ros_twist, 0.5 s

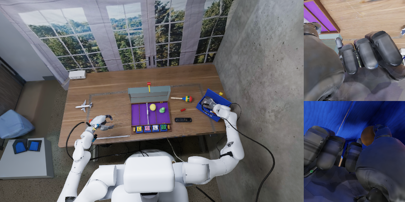R 619 -504 44, 41 -53 -74, -79 -61 0, 33, tips -45 -147 241, -44 -191 242, -15 -141 140, 8 -146 132, 23 -149 128. L 384 281 190, 15 -40 -90, 94 35 0, 40, tips -65 136 233, -64 184 233, -27 144 136, -6 144 133, 13 147 129. Camera -112 -8 1353, 51 0 -86, 0 -100 0

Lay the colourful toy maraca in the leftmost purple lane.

right_twist: {linear: {x: -0.001, y: 0.000, z: 0.013}, angular: {x: 0.00, y: 0.00, z: 0.01}}
right_gripper: {position: 0.057}
right_thumb: {thumb_x: -0.010, thumb_y: 0.019, thumb_z: 0.003}
right_index: {index_x: -0.006, index_y: -0.018, index_z: 0.002}
right_middle: {middle_x: 0.000, middle_y: 0.000, middle_z: 0.000}
right_ring: {ring_x: 0.000, ring_y: 0.000, ring_z: 0.000}
right_little: {little_x: 0.000, little_y: 0.000, little_z: 0.000}
left_twist: {linear: {x: 0.000, y: 0.000, z: 0.000}, angular: {x: 0.00, y: 0.00, z: 0.00}}
left_gripper: {position: 0.042}
left_thumb: {thumb_x: 0.000, thumb_y: 0.000, thumb_z: 0.000}
left_index: {index_x: 0.000, index_y: 0.000, index_z: 0.000}
left_middle: {middle_x: 0.000, middle_y: 0.000, middle_z: 0.000}
left_ring: {ring_x: 0.000, ring_y: 0.000, ring_z: 0.000}
left_little: {little_x: 0.000, little_y: 0.000, little_z: 0.000}
